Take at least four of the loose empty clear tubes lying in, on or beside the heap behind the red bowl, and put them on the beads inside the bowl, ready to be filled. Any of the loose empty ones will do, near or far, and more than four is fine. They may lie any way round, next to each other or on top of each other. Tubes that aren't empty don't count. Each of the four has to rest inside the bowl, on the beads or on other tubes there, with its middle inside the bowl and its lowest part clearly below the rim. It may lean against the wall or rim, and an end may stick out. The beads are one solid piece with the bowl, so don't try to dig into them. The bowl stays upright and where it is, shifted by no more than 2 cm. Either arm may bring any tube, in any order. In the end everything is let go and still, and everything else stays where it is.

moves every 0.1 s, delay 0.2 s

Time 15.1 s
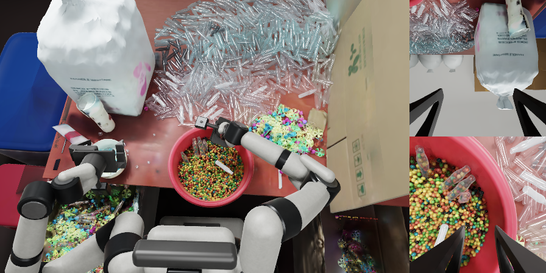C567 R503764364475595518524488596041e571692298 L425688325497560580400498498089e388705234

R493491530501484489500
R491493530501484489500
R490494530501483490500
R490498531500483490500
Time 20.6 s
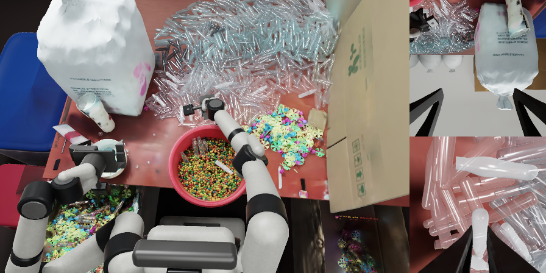C567 R495788400492597521478478595017e529697315 L425688325497560580400498498089e388705234

R503459501
R505450493499502499490
R508446484498504499490
R510454468496505499490
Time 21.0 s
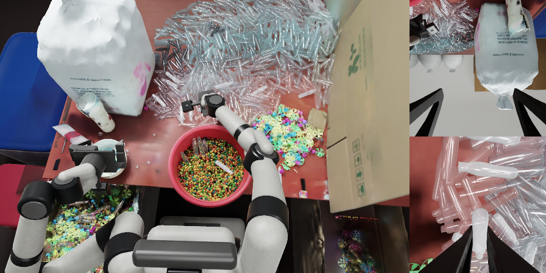C567 R494774399491597521479478595017e538691314 L425688325497560580400498498089e388705234

R512462459496506499490
R512479458495505500490
R511490463496505500490
R510495465496505499490
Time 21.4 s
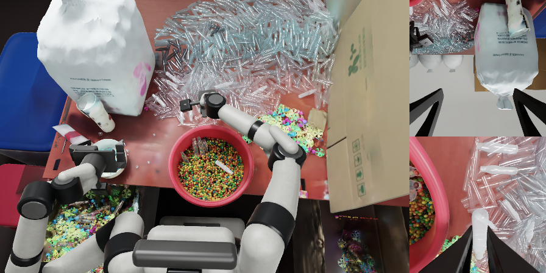C567 R495758384491598516484483597017e551681311 L425688325497560580400498498089e388705234

R506498476497503499490
R504499477498503500490
R506502470497505500490
R505505461496504500490
